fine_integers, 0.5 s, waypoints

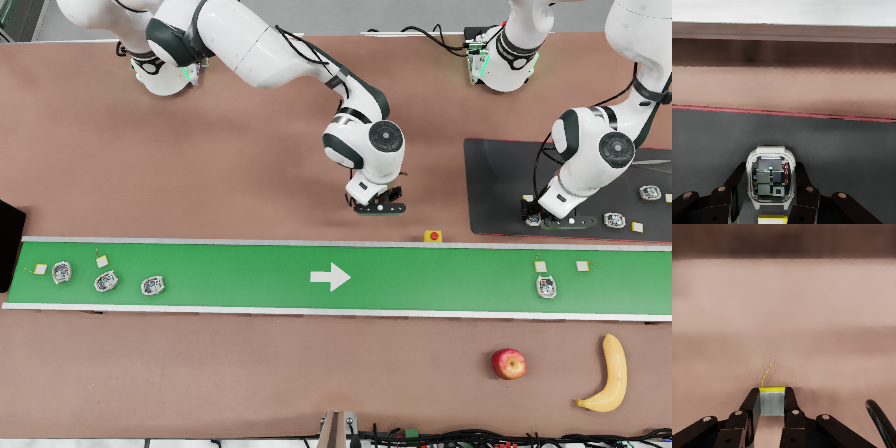R 430 114 14, 1 0 -100, 1 -100 0, 24. L 471 548 17, 1 0 -100, 1 -100 0, 42. Camera 859 22 1055, -33 -1 -94, 0 100 -2
43041,11360,1449,-31399,-226,-86,2391,47079,54819,1670,-31386,-177,-105,4161

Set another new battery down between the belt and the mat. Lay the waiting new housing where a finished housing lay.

43119,11444,1572,-31377,-221,-111,399,46904,54859,1615,-31384,-204,-28,673
